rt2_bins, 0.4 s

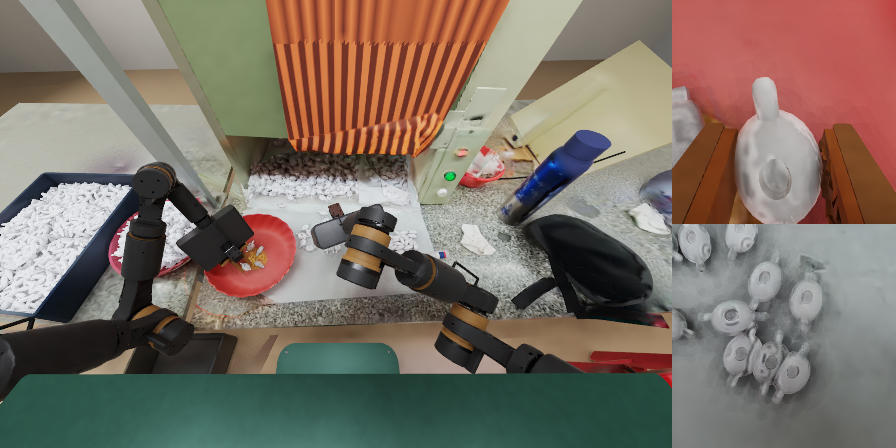R 447 2 119, 47 19 -86, 38 -92 0, 71. L 384 247 43, -33 -38 -86, -75 66 0, 18. Base. Head 0 57. Camera 147 2 610, 54 0 -84, 0 -100 -1

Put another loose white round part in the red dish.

0 128 128 128 128 128 128 0 122 123 113 128 128 128 212 128 128 128 128 128
